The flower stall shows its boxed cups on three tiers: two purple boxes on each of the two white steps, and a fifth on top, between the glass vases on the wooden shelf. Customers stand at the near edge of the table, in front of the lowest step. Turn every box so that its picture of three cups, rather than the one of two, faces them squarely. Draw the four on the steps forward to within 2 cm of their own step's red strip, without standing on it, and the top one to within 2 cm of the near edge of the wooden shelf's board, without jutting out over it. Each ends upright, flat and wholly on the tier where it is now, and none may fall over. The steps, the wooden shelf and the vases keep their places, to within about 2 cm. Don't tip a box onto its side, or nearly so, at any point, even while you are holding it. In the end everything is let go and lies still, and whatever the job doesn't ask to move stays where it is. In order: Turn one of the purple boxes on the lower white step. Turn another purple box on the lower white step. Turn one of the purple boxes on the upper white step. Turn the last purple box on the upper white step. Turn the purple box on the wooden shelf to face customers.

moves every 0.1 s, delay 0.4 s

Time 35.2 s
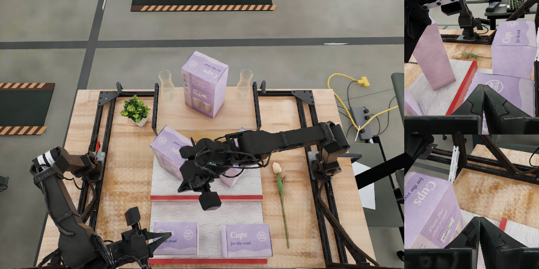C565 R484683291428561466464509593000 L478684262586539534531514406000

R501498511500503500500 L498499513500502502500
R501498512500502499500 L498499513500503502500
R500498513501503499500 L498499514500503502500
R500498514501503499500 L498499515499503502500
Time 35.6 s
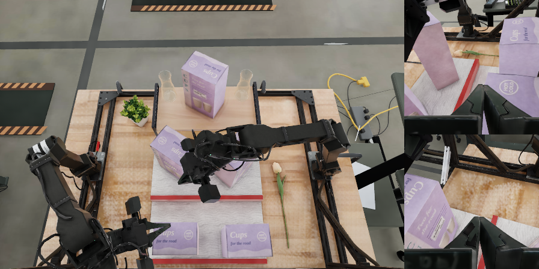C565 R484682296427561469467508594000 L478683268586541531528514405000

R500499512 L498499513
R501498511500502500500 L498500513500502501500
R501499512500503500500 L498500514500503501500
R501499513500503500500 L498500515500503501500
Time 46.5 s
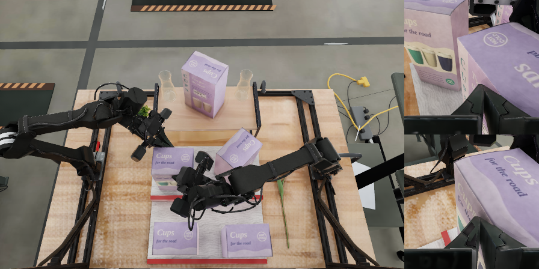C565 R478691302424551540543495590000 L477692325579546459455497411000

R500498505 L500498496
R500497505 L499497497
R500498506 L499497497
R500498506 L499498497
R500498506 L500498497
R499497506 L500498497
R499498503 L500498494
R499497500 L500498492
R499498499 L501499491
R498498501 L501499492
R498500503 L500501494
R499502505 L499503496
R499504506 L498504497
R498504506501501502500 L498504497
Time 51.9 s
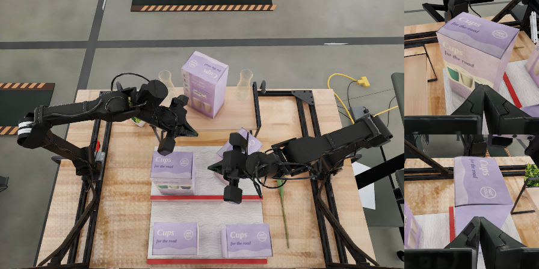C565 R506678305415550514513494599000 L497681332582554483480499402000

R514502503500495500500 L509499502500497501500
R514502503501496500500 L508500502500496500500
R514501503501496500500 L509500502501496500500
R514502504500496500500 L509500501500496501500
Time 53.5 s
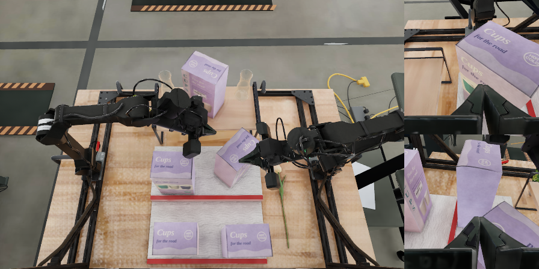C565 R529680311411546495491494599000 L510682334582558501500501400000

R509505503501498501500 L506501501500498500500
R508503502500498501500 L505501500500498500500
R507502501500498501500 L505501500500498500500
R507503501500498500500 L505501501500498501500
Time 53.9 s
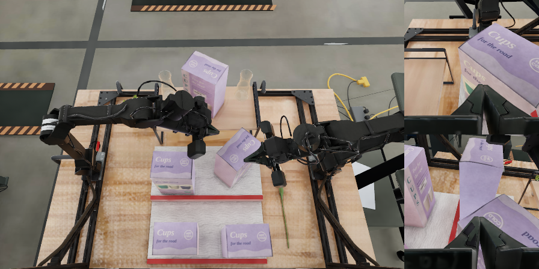C565 R532681312411545492488494599000 L513682335582558503503501400000

R506503501 L504501501
R503502501 L502500500
R503502501500499501500 L502500500500499500500
R504502501 L503500500
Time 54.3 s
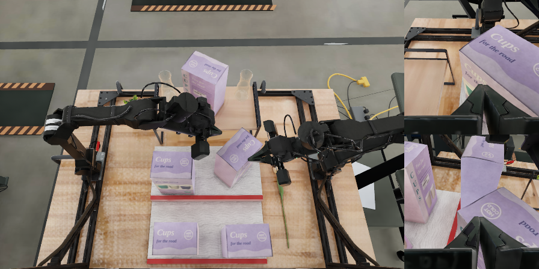C565 R535682312411544490485494599000 L515683335581558505505501400000

R504503501500498500500 L503501500500498500500
R504502501 L503501500
R504503501 L503500501
R504503500500499500500 L503501500500499500500
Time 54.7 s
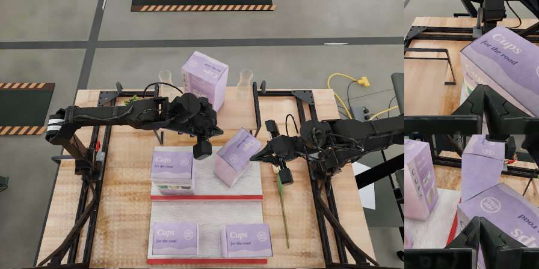C565 R537682313411544488484494599000 L516683335581559506507501400000

R504503500500498501500 L503501500
R504503501 L503500501500498500500
R504502501 L503501501
R504503501500499500500 L503502500
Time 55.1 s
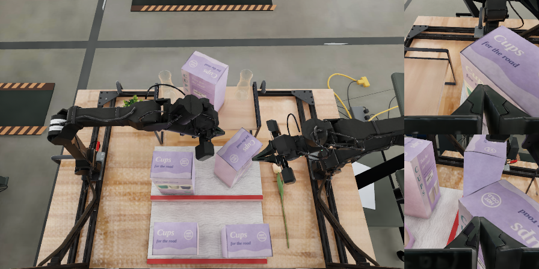C565 R538683313411543487483494598000 L517684335580559507508501400000

R504503500 L503501500500499500500
R503502501
hold
hold
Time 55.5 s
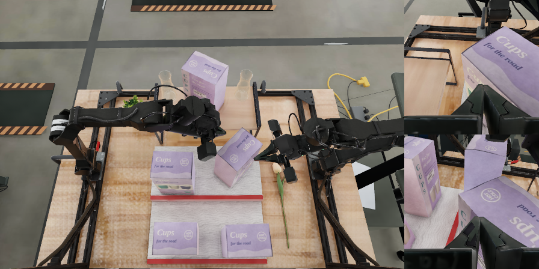C565 R540684314411542485481494598000 L518685335580559509510501401000

hold
hold
R500506500 L500506499500500502500
R500510500 L500512499500500504500
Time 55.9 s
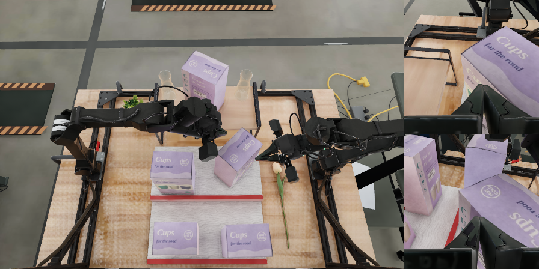C565 R541685314411543485481494598000 L518685335580559509511501401000

R500509500 L501510499
R500509500 L501511499500500502500
R499512500 L500514499499500502500
R499515500 L500515499499500503500
R499511501 L500511500
R498510502 L502510499
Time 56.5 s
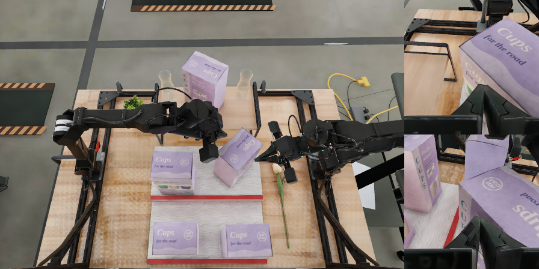C565 R541688314411543485480494598000 L519688335578562509511501401000

R497512503 L503513497
R497510502 L503511497
R495505504 L504506495
R493503507 L507503494
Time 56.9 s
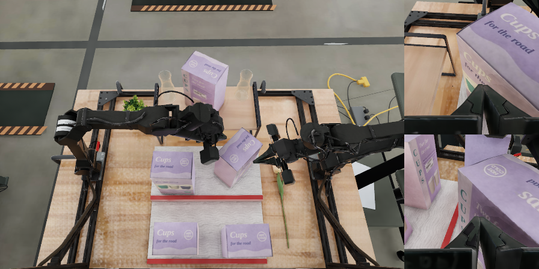C565 R540693314411543485481494598000 L519693335576564509511501401000

R493501508 L507500492
R493499506 L507498493
R495495504 L504495494
R498491503 L502492496
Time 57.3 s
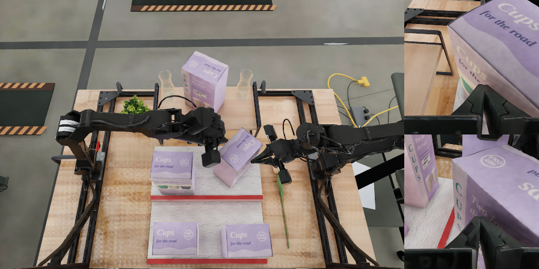C565 R539696316411542485480494598000 L521696333576564509511501401000

R500491503 L500491494
R501491504500500502500 L499492493500500499500
R503494506 L497494490500499499500
R504495508499499502500 L495495488500498500500
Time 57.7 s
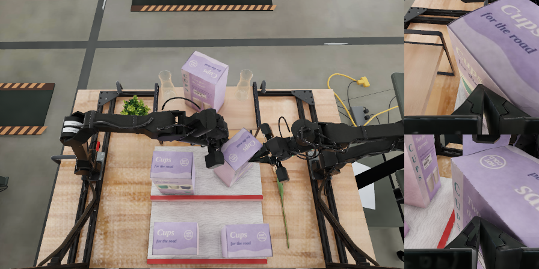C565 R537696316412544482478496597000 L522696333575565512513502401000

R505497509 L495496486501497501500
R505497510499500500500 L495496485501497501500
R504497511499500499500 L496495483501497500500
R503495511499499499500 L498495483501497500500
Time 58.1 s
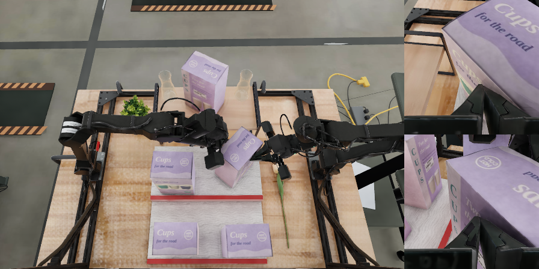C565 R539694317412542480476497597000 L520695332574565514516503401000

R500495510499499500500 L501495484502497500500
R498496509499499500500 L502495485502497500500
R496496509499499499500 L504496486501497499500
R495495508499499499500 L505495487501496498500
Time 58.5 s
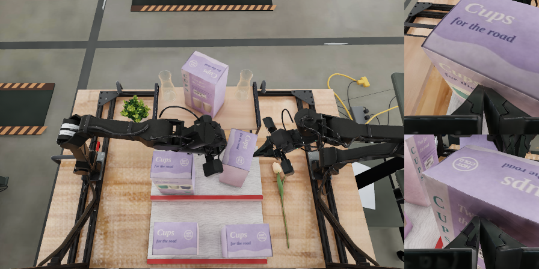C565 R541693321413543478475499597000 L518694326572567519521506402000

R494495506499498500500 L507495488502496497500
R493496504499497501500 L507494490502496497500
R493495502499496502500 L508494491502495496500
R493496500499495502500 L508494493502494495500
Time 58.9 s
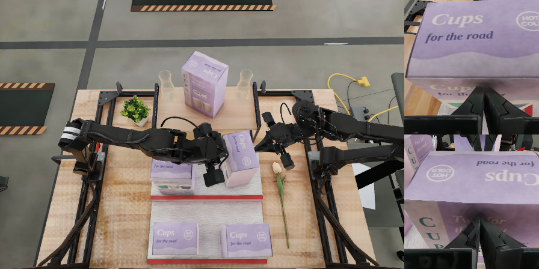C565 R541693325414545477475501597000 L518694319570568523523508403000

R495497499499496501500 L506494498501496496500
R495497497499496501500 L506494501501496496500
R495496496499495502500 L506495500502495495500
R495497496499495502500 L506495500502495495500
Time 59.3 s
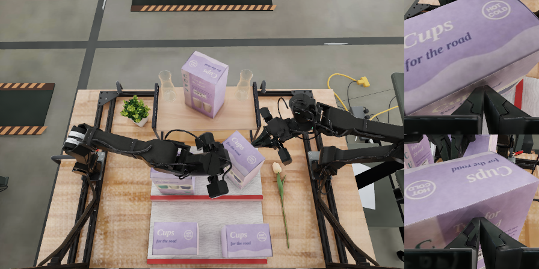C565 R538692328414544474472503596000 L521694312571565526527510404000

R495497495499495502500 L505496501501494496500
R495496495499495502500 L505495502501494496500
R496497494499495501500 L505495502501494496500
R497496495499495501500 L504495503502496496500
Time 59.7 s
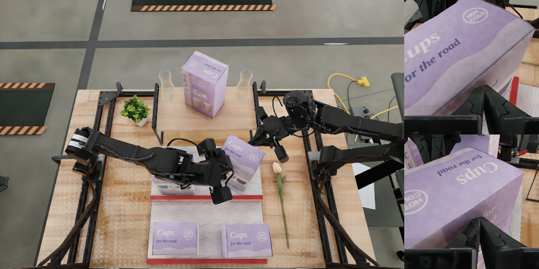C565 R536692328415543470469504595000 L523693309574561529530509405000

R497497495499495501500 L504496504501495496500
R497497494499495501500 L503496504501495497500
R497497493499495501500 L503496504501495497500
R497497494499496501500 L504496504501495497500
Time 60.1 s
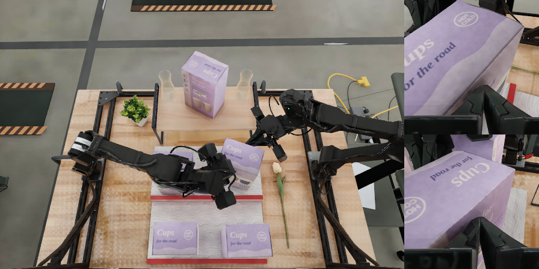C565 R534692327416542467465504594000 L525693307575558533534509407000

R497497494499496501500 L504496504501495497500
R498497495499496501500 L502495505501496497500
R498497494499496500500 L502496505501496497500
R498497493499495500500 L503497505501495497500
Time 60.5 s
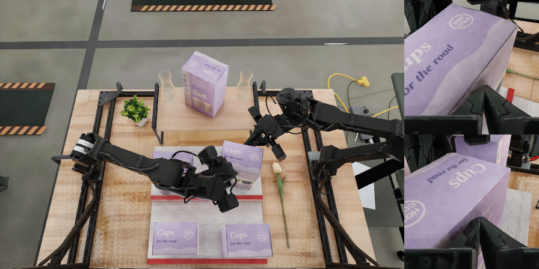C565 R533691327417541463461505592000 L526693305575555536538508408000

R497497493499495501500 L503496504501495497500
R497498494499495501500 L503496504501495497500
R498497494499496500500 L502496505501495497500
R498497494499496500500 L502496505501495497500
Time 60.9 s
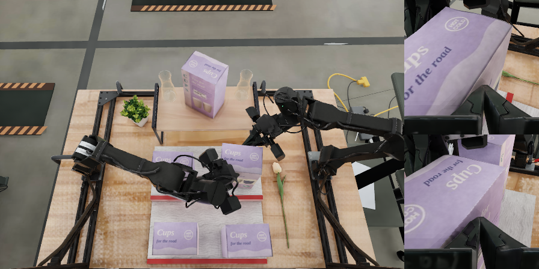C565 R532691326418541460459506591000 L527692304576553538541507409000

R498497493499495500500 L502496505501495497500
R499497494499496501500 L502497506501496498500
R500498495 L501497507
R501498496 L500497507
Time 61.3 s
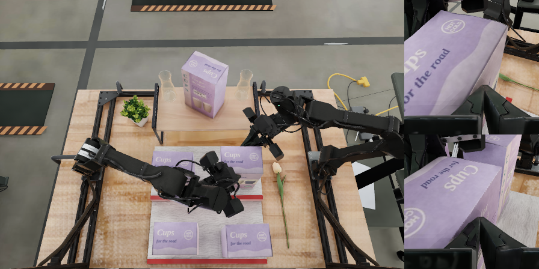C565 R531691325420541457456507589000 L528692303576551542545506411000

R501498496 L500497507
R501498496 L500497507
R501498496 L500496507
R500498496 L499497507
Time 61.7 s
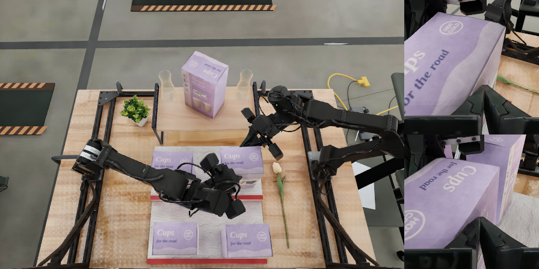C565 R530691325420541455454507588000 L529692302576550543546506411000

R500498496 L500496507
R501498496 L500497507
R501498496 L500496507
R501498496 L499497507
R501498496 L500497507
R501498496 L500497507
R500498496 L499497507
R500498493 L500496505
R501498490 L500496502
R501499490 L500496501
R501500491 L500497502
R500503493 L500500505
R500505495 L500502506
R502506496 L501504507
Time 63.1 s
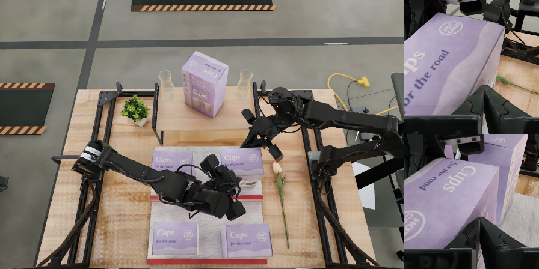C565 R530691323420541455453507588000 L529692301576550543546506411000

R503506496 L501504508
R505504497 L504502507
R507501498 L506499505
R505500502 L504499501
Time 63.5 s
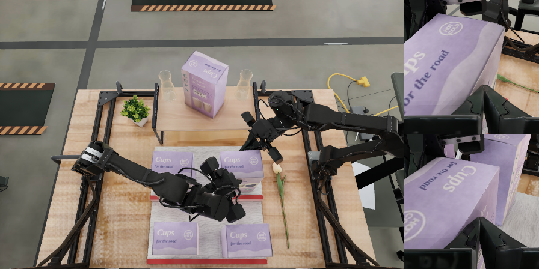C565 R530693322420541455453507588000 L529694300576550543546506411000

R502500507 L501498496
R501496508 L500495494501499499500
R501492509 L500492491
R500488506 L500488493
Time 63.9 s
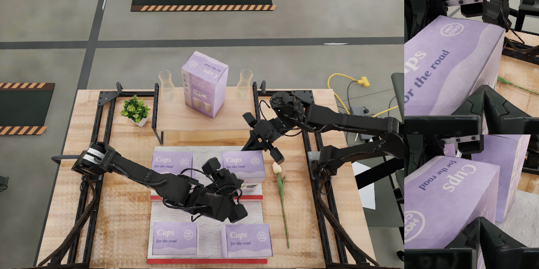C565 R532694323420540454453507588000 L531695300575549544547506412000

R500486503 L500485496
R500488501 L499487499
R500488501 L500488500
R500486500 L500488500
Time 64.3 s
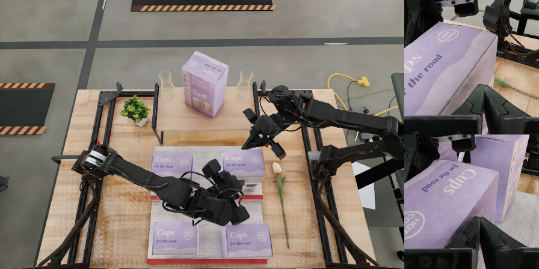C565 R532691326421539452451508587000 L531692298575547546549507413000

R499484500 L500485500500501499500
R499485500 L500485500
R498488504500501500500 L498489506
R497490509500502500500 L496491510500502501500
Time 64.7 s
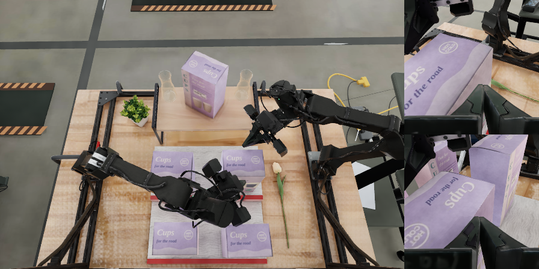C565 R533686326421539452451508587000 L531686297575547546549507413000

R497492512499503500500 L496494513
R497492511499503501500 L496492512500502501500
R497493510 L496492511500502500500
R497493510500502501500 L496493512
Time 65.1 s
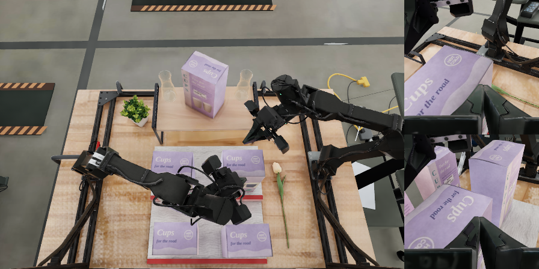C565 R532681328421539453452508588000 L530682299576547545548506412000

R496492510500502501500 L496494512500502500500
R496492511499503500500 L496493512500503501500
R496492511499503500500 L495493513
R497492511499503500500 L495493513500502500500
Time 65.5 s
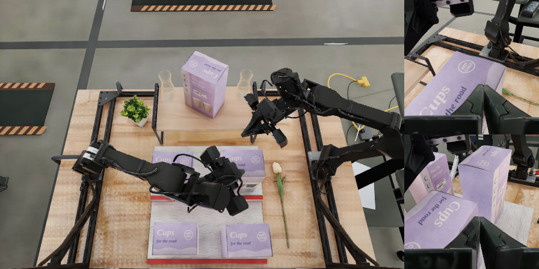C565 R531678332419538456455508589000 L529679304577548543545506411000

R497493509 L496494511
R497492509500502501500 L496495511500502500500
R497493510 L495495512500502501500
R497492511499503501500 L495494512500503501500
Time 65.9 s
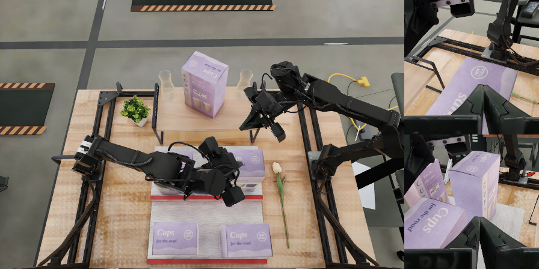C565 R529675336417537459459508591000 L527676309578548540543506410000

R496492511 L495493513
R496492511500502501500 L495493512500502500500
R497494509500502500500 L496494511
R498493509500502501500 L495495511500502500500
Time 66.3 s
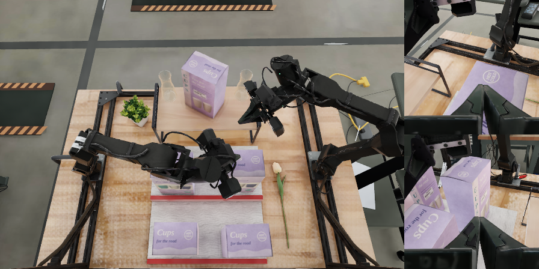C565 R528673340415536461461508592000 L525674314579549538540506409000

R497493510499503501500 L494495512500503500500
R497492512499503501500 L494495513
R497492511500502500500 L495494513501502500500
R497493511500502500500 L495494512501502499500
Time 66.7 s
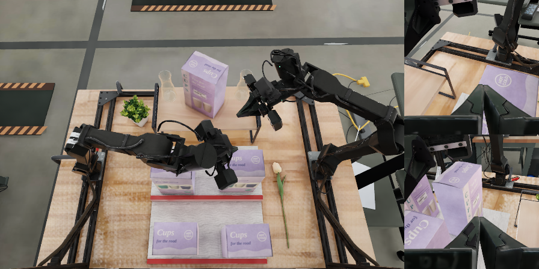C565 R527670344414536463464509593000 L524672318579549536538506408000

R497494510500502501500 L495495510500503499500
R497494510499502501500 L495495511
R497493510499503501500 L494495511500502500500
R497492511 L494496513501502500500
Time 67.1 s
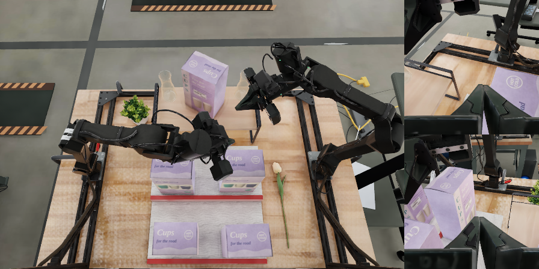C565 R526667349413535466467509594000 L522669324581548534535507406000

R497493511500502500500 L494496513501503500500
R497492512500503501500 L494495513
R497494509 L494495510500502499500
R497494510500502500500 L494495510
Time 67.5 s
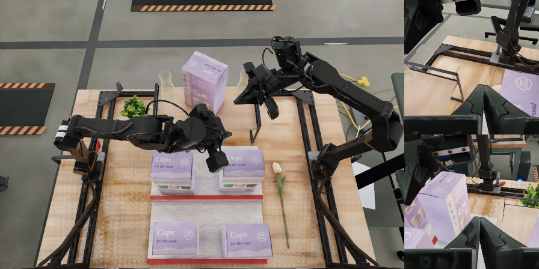C565 R524664353411533469471509595000 L519667328582548531532506405000

R497494511500502500500 L494496511500502499500
R497493512500502501500 L493495513501503499500
R497493512500503501500 L493496513
R497494512 L493496512500502500500
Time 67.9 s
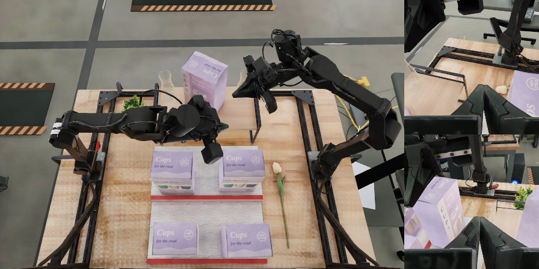C565 R523662357410533472473510596000 L517665333583547529530506405000

R497494509500502501500 L494496510500502500500
R497495510 L494496510500503499500
R497495511500502500500 L493497512
R497495513499503500500 L493497513501502499500
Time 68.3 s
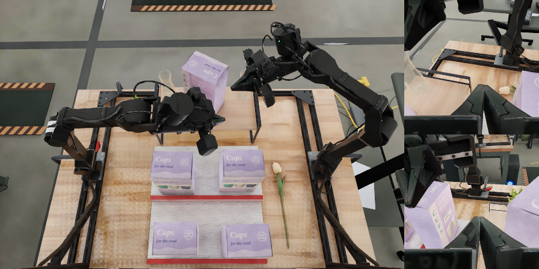C565 R522659362409532475477509597000 L515664338585546527527506404000

R497494512 L493496512501503499500
R496495512500502501500 L493496512
R497495510 L493496510500502499500
R497496511500502501500 L493496510500502498500
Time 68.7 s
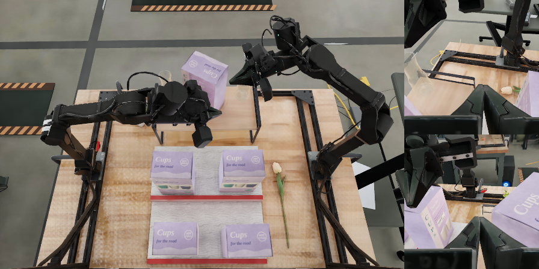C565 R521658366408532478479509597000 L512662343586545524525506403000

R497495512500503501500 L493496511
R496497513 L493497512501502499500
R496496513500502500500 L492497512501503499500
R496496512500502500500 L492497513
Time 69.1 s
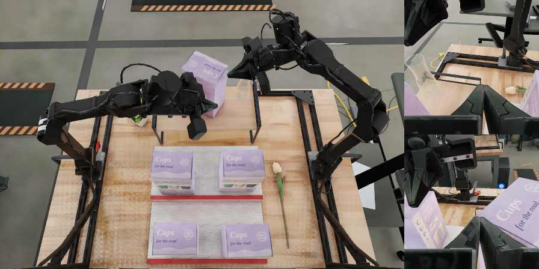C565 R520656370407531480482509598000 L510661347587544522522506403000

R497497510500502500500 L493497510500502499500
R496498511499502500500 L493498510500502499500
R496498513500503501500 L492498511500502499500
R495499514 L492498512500503498500
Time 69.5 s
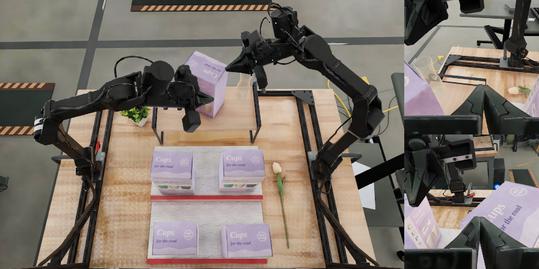C565 R518654376406530483485510598000 L507659352589542519519506402000

R495498514500502500500 L492498512500502498500
R495499513499502500500 L492498512501502499500
R497498511 L493498510501502499500
R496500512500502500500 L494500510500502499500
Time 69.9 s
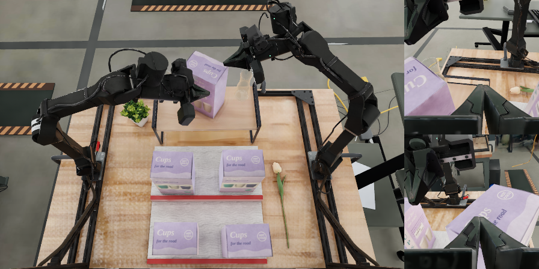C565 R516654380406530486488509599000 L504658357590541517516505401000

R495501511 L494501510500502499500
R495503511500502500500 L493500510500502498500
R496502511 L494500509
R496502510500502500500 L495501508500502499500
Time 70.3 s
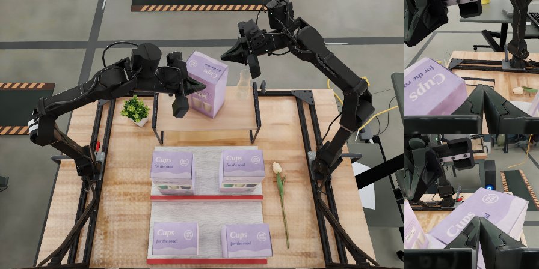C565 R515654385405530488490511599000 L501658361591539515514505401000

R497501509 L495501507
R497502507 L495501507500502499500
R497501507500501500500 L496500506
R498500505 L497500504
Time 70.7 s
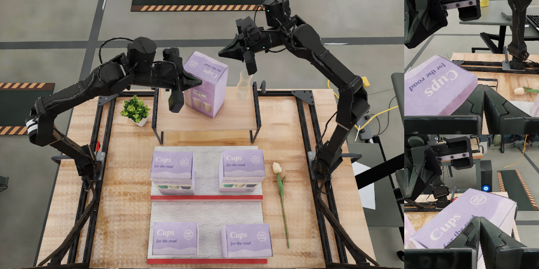C565 R513655390405530490493510599000 L499658365592537513512505401000

R498501504500501500500 L498501503
R498502504 L497502504500501499500
R498502504 L497501504
R498502505500501500500 L498501503
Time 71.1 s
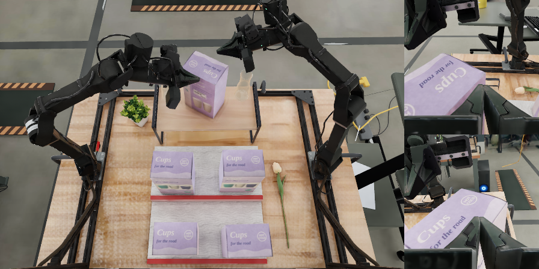C565 R512655392405530491494510599000 L497658368593536511510505401000

R497502505 L498501503
R498502504 L497501504500501499500
R498502504500501500500 L497501503
R498502504 L498502503
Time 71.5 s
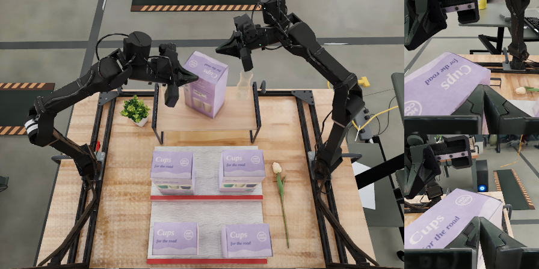C565 R512656394405530492495510599000 L496659369593535510509504401000

R498503504 L498502503
R498503504 L497502504500501499500
R498501504500501500500 L497501504
R498501503 L498500503
